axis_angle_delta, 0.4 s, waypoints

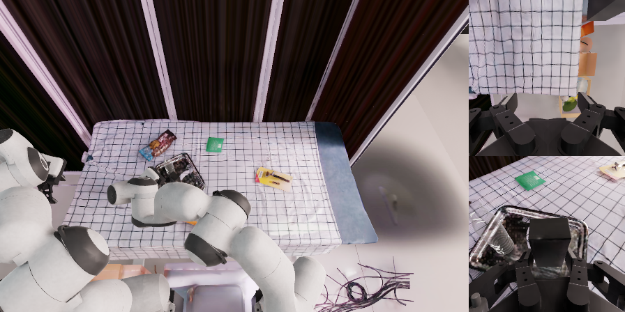R 502 213 96, 51 -49 -71, -69 -72 -1, 45. L 367 587 294, -1 1 -100, -100 0 1, 85. Camera -90 -43 1237, 55 -3 -84, -1 -100 3

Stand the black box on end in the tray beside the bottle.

right position: 1.0 -0.2 -0.2; rotation: -0.62 -0.49 -0.61 2.4; gripper: 4.5
left position: 0.0 0.0 0.0; rotation: 0.68 0.44 0.58 0.1
